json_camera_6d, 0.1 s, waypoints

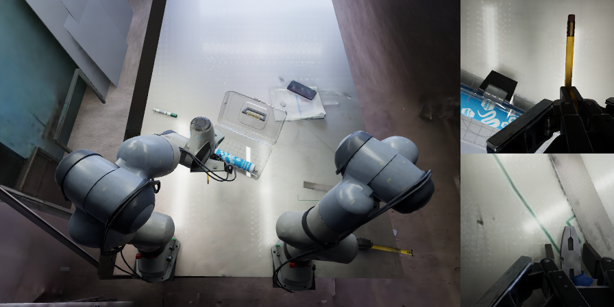R 499 210 1247, -30 26 92, 53 -75 39, 39. L -103 56 1207, -1 46 89, -100 5 -4, 6. Camera 1214, 1 -46 -89
{"right": {"position": [0.499, 0.210, 1.247], "rotation": [-0.790, -0.607, -0.086, 0.534, -0.750, 0.391], "gripper": 0.039}, "left": {"position": [-0.103, 0.056, 1.207], "rotation": [0.058, 0.886, -0.461, -0.998, 0.047, -0.035], "gripper": 0.006}}

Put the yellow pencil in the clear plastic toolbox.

{"right": {"position": [0.500, 0.214, 1.249], "rotation": [-0.786, -0.614, -0.073, 0.541, -0.740, 0.399], "gripper": 0.039}, "left": {"position": [-0.062, -0.013, 1.235], "rotation": [0.586, 0.722, -0.367, -0.810, 0.518, -0.276], "gripper": 0.000}}
